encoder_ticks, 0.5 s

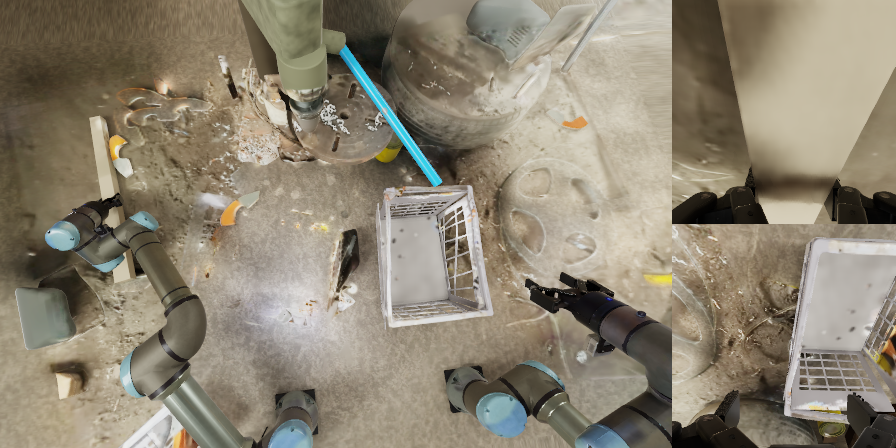R joints -70 -53 -112 -77 81 16, 377 -359 435, 49 2 -87, -3 100 0, 87. L joints 123 -9 20 -139 -105 18, 833 934 28, 63 13 -76, -19 98 0, 50. Camera 425 181 1113, 20 -8 -98, -11 -99 6
1249,1442,777,1174,2967,2232,87,3452,1943,2276,465,858,2253,50

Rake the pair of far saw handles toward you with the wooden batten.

1249,1442,777,1174,2967,2232,87,3451,1924,2315,470,792,2341,9
